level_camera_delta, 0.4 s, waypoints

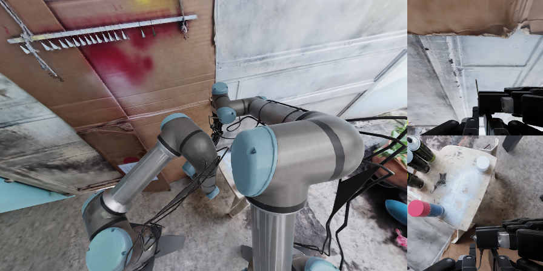R 55 717 549, 1 100 -1, -69 0 -73, 20. L 68 726 531, 63 1 78, 1 -100 1, 10. Camera 1214, -5 81 58, 100 6 0

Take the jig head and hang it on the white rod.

R531477532500499500501 L479495475501500499490
